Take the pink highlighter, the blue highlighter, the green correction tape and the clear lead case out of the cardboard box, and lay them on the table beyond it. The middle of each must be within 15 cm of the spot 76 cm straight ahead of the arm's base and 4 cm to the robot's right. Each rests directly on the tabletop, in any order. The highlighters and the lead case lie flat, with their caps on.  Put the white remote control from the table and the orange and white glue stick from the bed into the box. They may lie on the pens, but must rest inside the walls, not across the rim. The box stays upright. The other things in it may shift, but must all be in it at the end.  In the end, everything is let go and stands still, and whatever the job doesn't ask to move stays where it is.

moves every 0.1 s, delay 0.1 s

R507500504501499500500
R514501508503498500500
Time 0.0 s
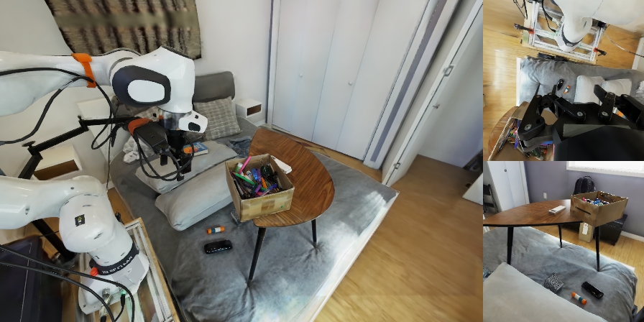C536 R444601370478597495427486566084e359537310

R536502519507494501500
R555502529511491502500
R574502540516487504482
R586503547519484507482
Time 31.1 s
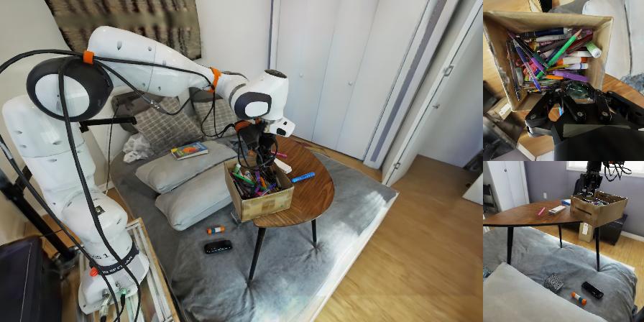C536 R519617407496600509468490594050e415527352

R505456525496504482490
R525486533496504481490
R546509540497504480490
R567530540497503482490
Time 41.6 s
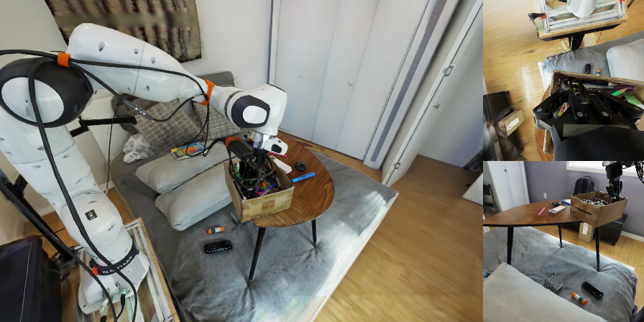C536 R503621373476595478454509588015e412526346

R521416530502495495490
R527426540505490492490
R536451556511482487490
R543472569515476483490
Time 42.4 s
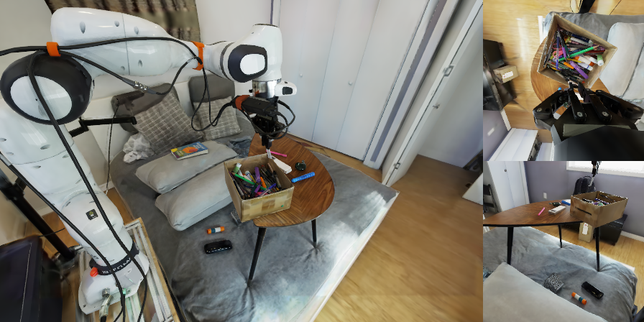C536 R526593407512599504427507568015e412526349

R556537577524471488490
R557540575523471489490
R559543573523472490490
R561544573523472491490
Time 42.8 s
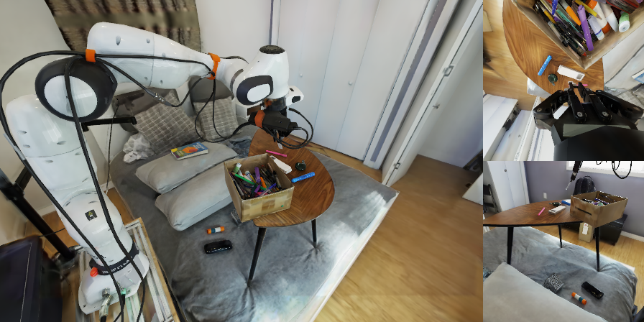C536 R539602426519594530412503547015e419529356

R562547574523473493490
R563549575523472494490
R560554573522473496490
R556557571521474498490
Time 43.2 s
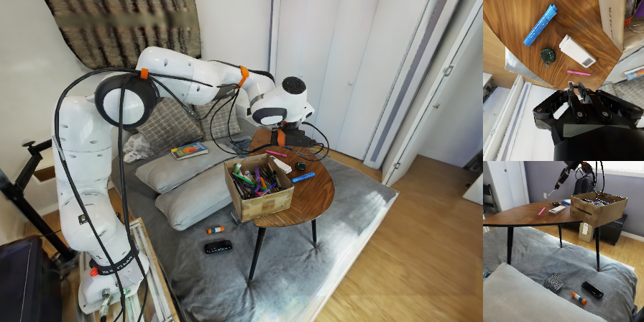C536 R553615445514582555403501522015e434540365

R544553559516478500490
R534547549513482501490
R522536535509488501490
R512526526507492501490
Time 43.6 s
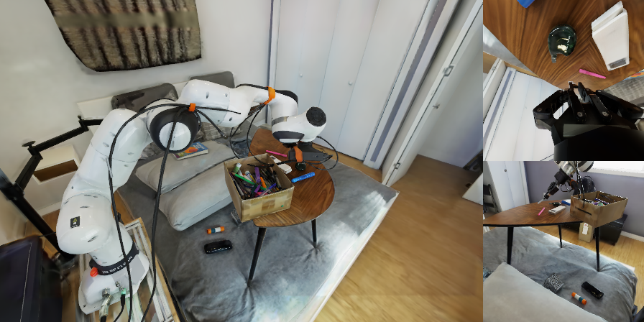C536 R565632458502574568400501503015e453558371

R505515519505494501490
R500507516504495501490
R498503513503496501490
R497502512503496502490
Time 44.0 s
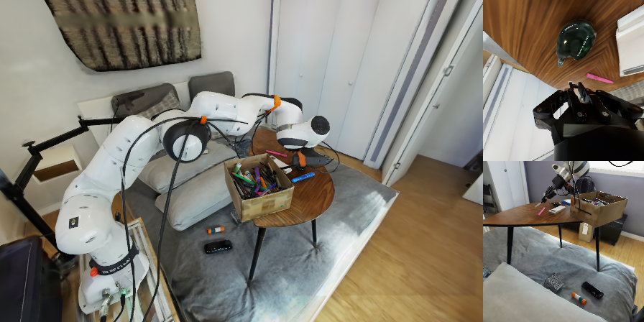C536 R568635460502572569400502501014e457565372

R496502511503496502514
R496503510503497502513
R496504509502497502513
R496505509502497502505
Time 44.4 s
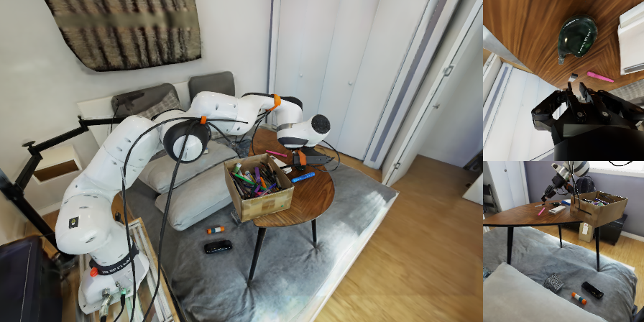C536 R568635461502572569400502501025e457565372

R495505509502497502500
R495505509502497503500
R495505509502497503500
R497505508502497502500
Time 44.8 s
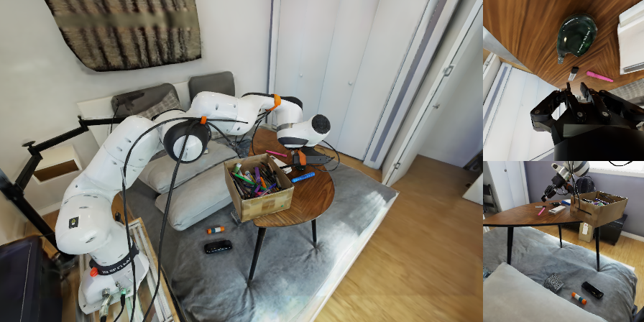C536 R567635461501572569400501500027e457565372

R499504506
R501503503
hold
hold
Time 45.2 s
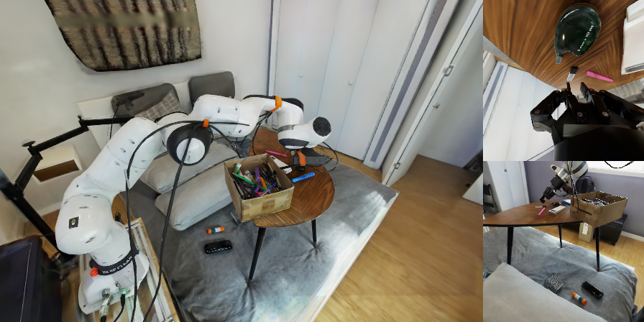C536 R566636463498571571400500498027e458567372

hold
hold
hold
hold
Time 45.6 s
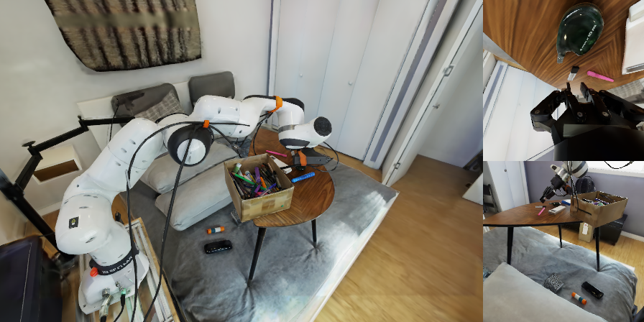C536 R567636463498571571400500497027e459568372

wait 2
R498500500
R498500500
R498494497
R498488495
R496481490497498500500
R494476487494496500500
R487475478485491498500
R481478471477486497500
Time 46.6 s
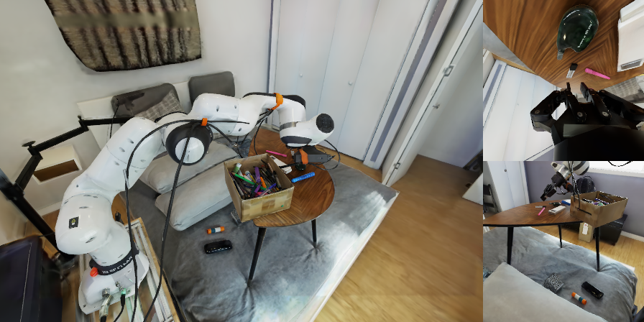C536 R566632461496572569400500494027e458566372

R467487463469482495531
R457495457464479493531
R457504461462477490540
R459508465462475488532
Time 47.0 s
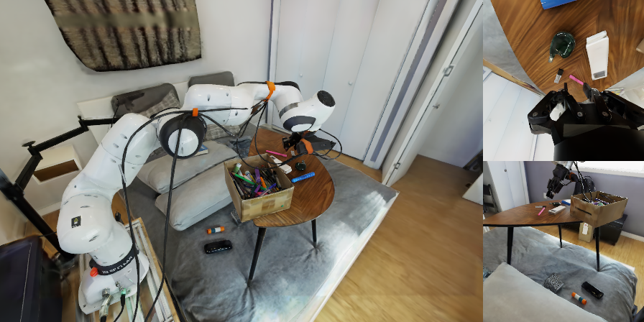C536 R557628451488588545404501473044e455562373

R467510472466476486523
R474509475470478486514
R482506479477483489500
R488502482484488491500
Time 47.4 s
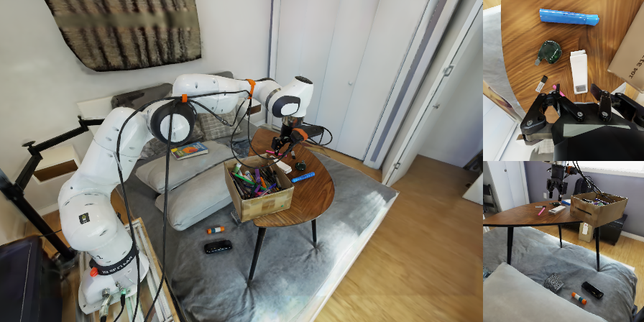C536 R547632444494600508414499449072e447558379

R495499485491493494500
R499498487495496495500
R501497490498498496500
R502497493499499496500
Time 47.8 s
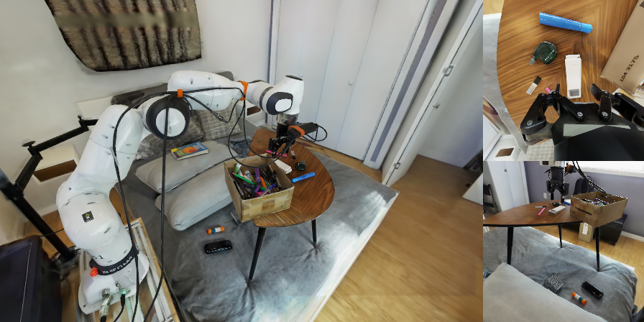C536 R545632442496600501417497445072e444556381

R502497496499499496500
R502497497499499496500
R500497499499499497500
R498498500
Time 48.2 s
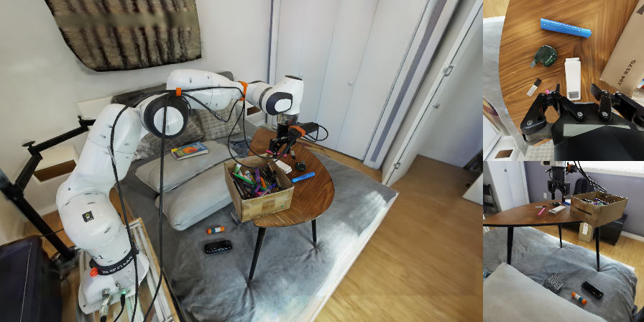C536 R546632440498600500417499444072e443555380

R498499501
hold
hold
hold
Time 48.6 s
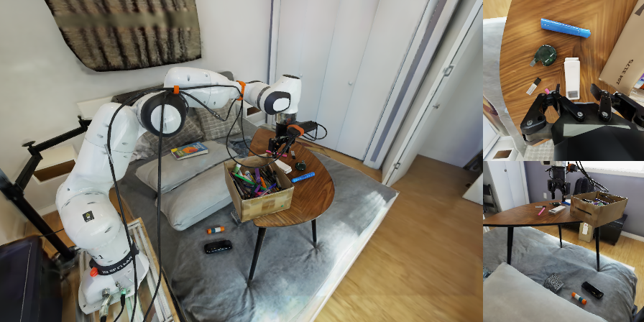C536 R545631441500600500418500443072e442553380

hold
hold
R502500500
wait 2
R500507501500498500500
R499515502500494500500
R498529502500493500500
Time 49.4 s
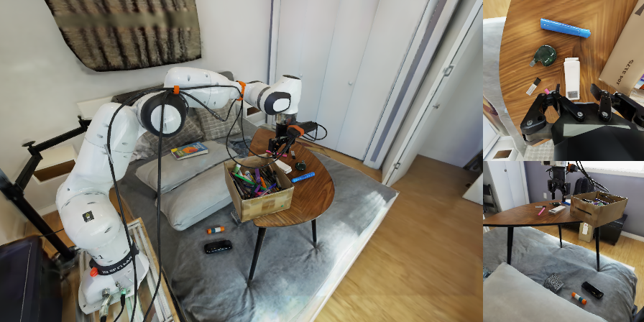C536 R545632441500600500418500443072e442554380

R498541501500493500500
R499541499500495500500
R501536498500496500500
R502522498500497500500
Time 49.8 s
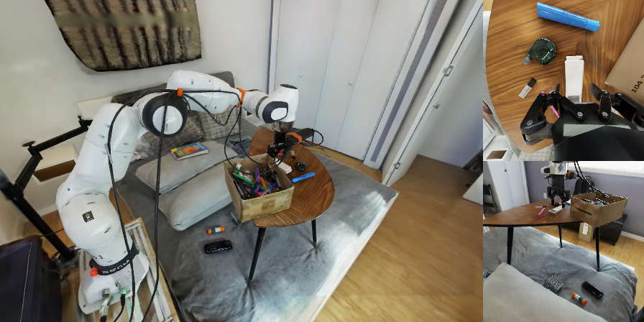C536 R544641441500600500420500440072e442554380

R502511499
R503504499
R503501500
R503501499500498500460
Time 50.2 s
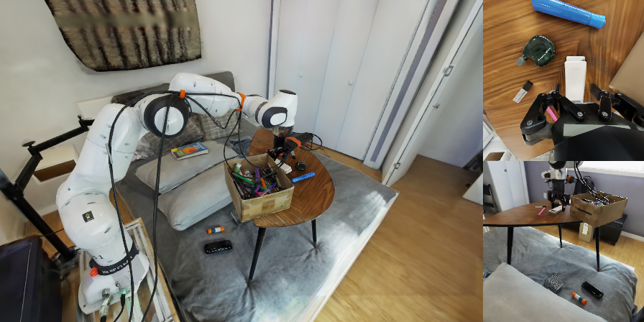C536 R544645441500600500421500439072e443555381

R502500499500498500460
R502500500500498500460
R502500500500499500460
R502500500500499500460
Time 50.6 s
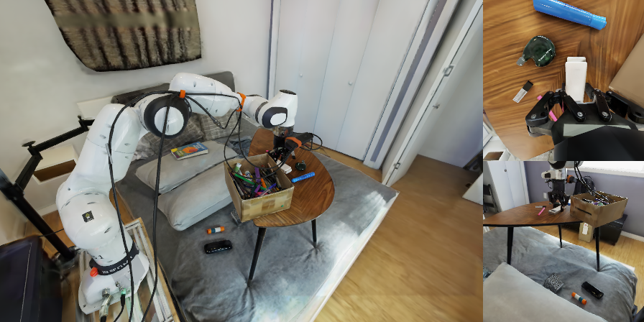C536 R544645441500600500421500438048e443555381

R502500500500499500460
R502500500500499500460
R501500501500500500460
R501500501
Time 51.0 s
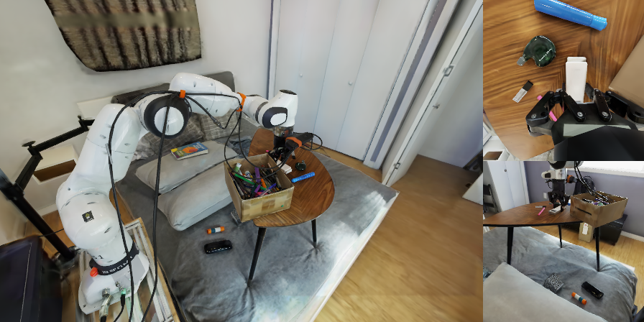C536 R544645441500600500422500438047e443555381

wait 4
R501493501
R501486501
R501472503
R499460503499501500490
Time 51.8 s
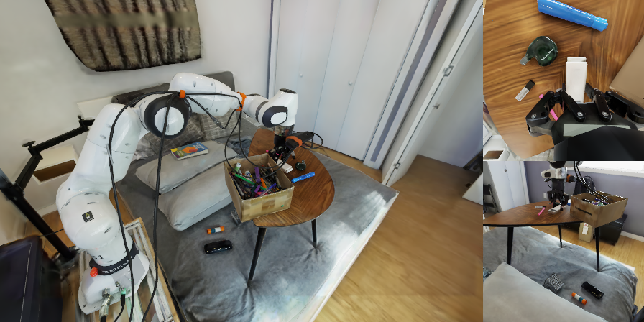C536 R545643442501600501422501437047e443555381

R496439503499503499490
R494422502498505498490
R489409495498508498490
R484402488498510498490
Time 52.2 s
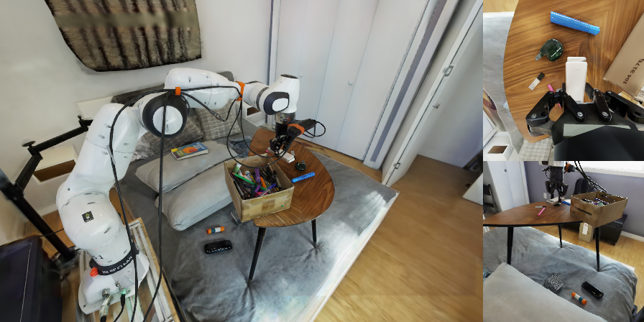C536 R546625444503600501421503439047e441552379

R478406474498512499490
R472412463498513499490
R465428446499515501490
R458441434500516502490
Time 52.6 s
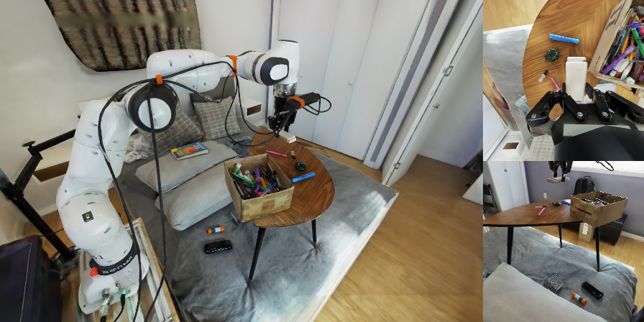C536 R542597437506600501415506447047e436545373

R451465421501517503490
R444485412502517505490
R441512413502515506490
R443533418503513505490
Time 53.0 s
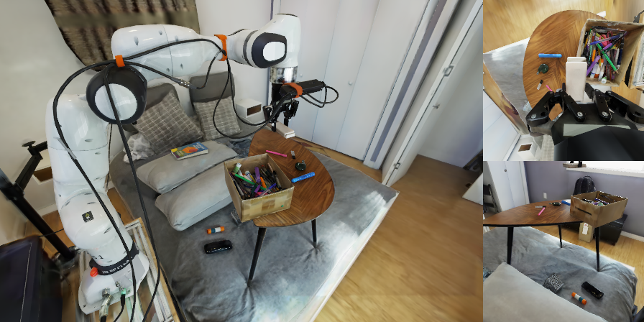C536 R535586418504600501409504459047e427535363

R454553441502509504490
R463565461501506503490
R476575487499503502490
R486579504498501501490
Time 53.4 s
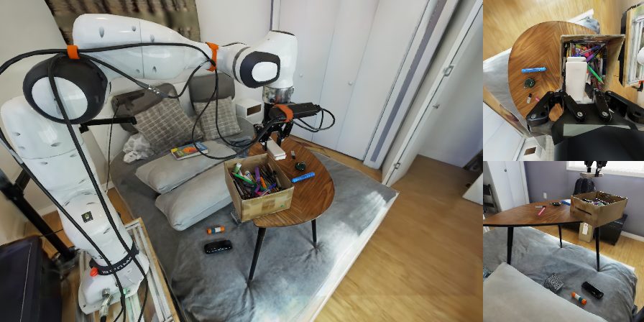C536 R526599400500600502406501467047e417528352

R491571508
R493561507
R494543503
R494529501
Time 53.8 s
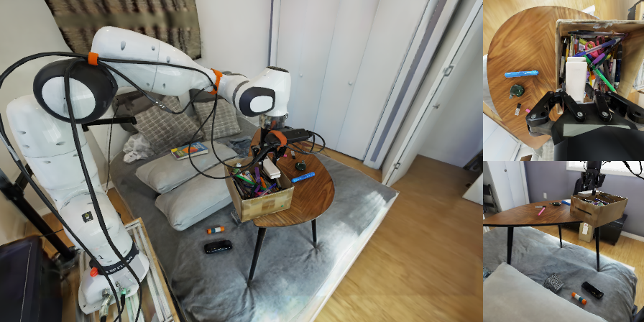C536 R525621402499600499406499466047e418528354

R493516500
R493508501
R493503501501502499514
R492501501501502499511
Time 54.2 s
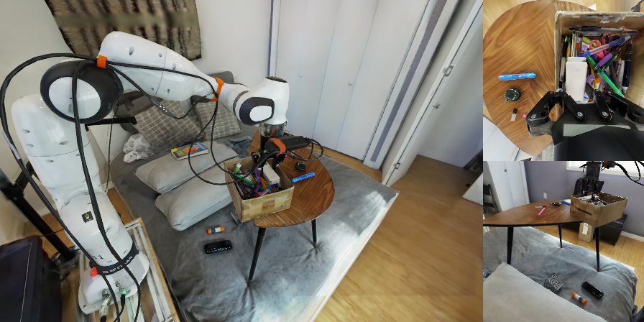C536 R525625402499600499406499466047e419529355

R492501501501502499511
R492501501501502500505
R492501501
R492501501
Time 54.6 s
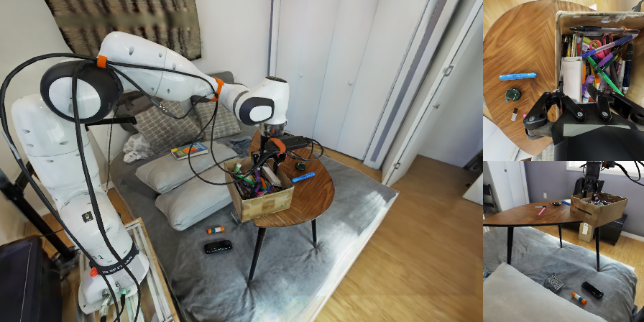C536 R526625402500600499406499466058e419529355

R492501501
R492501500
R492501500
R494500499
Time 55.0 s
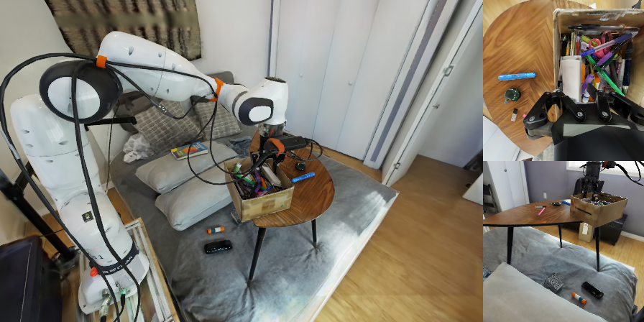C536 R525625402499600499406499467057e419529354

R496499499
hold
hold
hold
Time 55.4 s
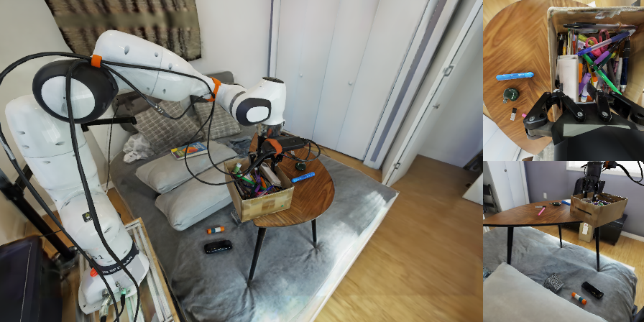C536 R523625402499600500405500467057e417528353

R502501500
R502501500
R502501500
R502501500
R502501500
R502501500
R502501500
R502494500
R502486500
R500474501
R498462501499501500500
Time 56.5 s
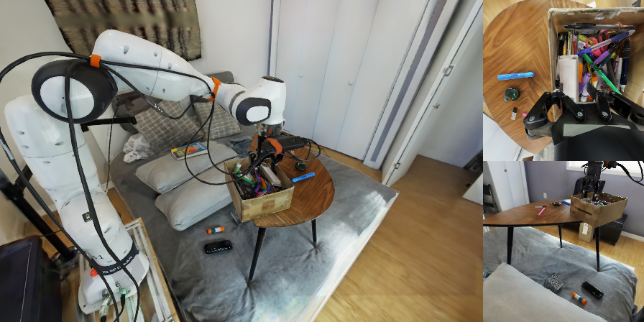C536 R524624402500600500405500467057e417528353

R479457509499504499500
R462456517498508498500
R443468534498510495500
R429479547499511494500
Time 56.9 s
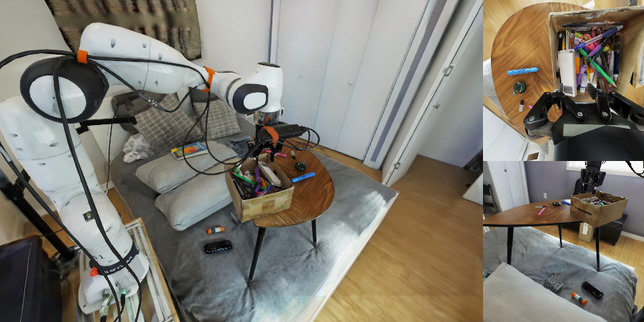C536 R519612408504600501404504474057e412526350

R423497555500511492500
R426510558501512491500
R433524557501513490500
R438533555501514489500
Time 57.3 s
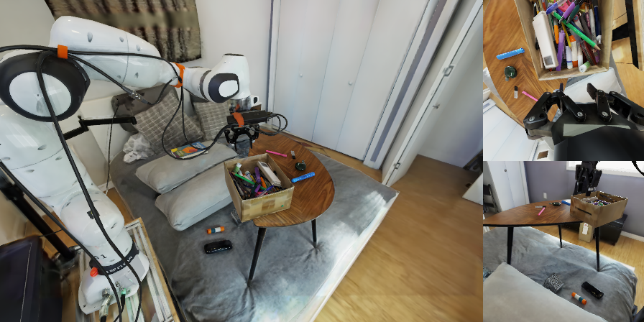C536 R499612426510599501402510484057e405525347

R445543552501515490495
R448549550500516490495
R455559544499517492500
R461567541498519493500
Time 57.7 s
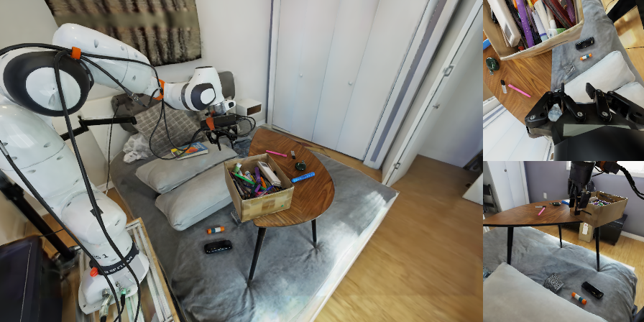C536 R480624444519598501402519499052e402525350

R468578534498521495500
R473584528497523497500
R479590518497525500500
R483593510497526501500
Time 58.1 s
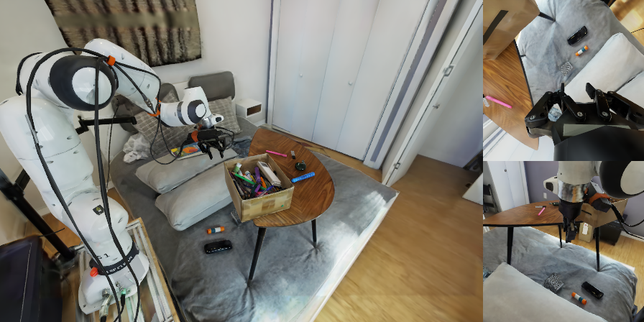C536 R466650454522597494405523522052e407529364

R489594501497527503500
R493594494497528504500
R498593487498529506500
R501593482499529508500
